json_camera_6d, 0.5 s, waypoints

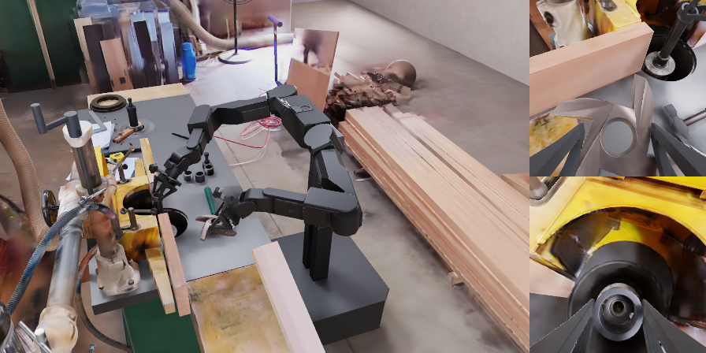R -423 73 1844, -54 84 2, -63 -43 65, 45. L -174 157 1656, -78 46 43, 12 -56 82, 66. Base. Camera 1249, 0 -83 -56
{"right": {"position": [-0.423, 0.073, 1.844], "rotation": [-0.549, -0.339, -0.764, -0.635, -0.425, 0.645], "gripper": 0.045}, "left": {"position": [-0.174, 0.157, 1.656], "rotation": [-0.615, -0.690, -0.382, 0.121, -0.561, 0.819], "gripper": 0.066}, "base": [0.000, 0.000, 0.000]}

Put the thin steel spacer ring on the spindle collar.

{"right": {"position": [-0.426, 0.086, 1.850], "rotation": [-0.611, -0.233, -0.756, -0.635, -0.426, 0.644], "gripper": 0.042}, "left": {"position": [-0.174, 0.156, 1.656], "rotation": [-0.615, -0.690, -0.382, 0.123, -0.562, 0.818], "gripper": 0.025}, "base": [0.000, 0.000, 0.001]}
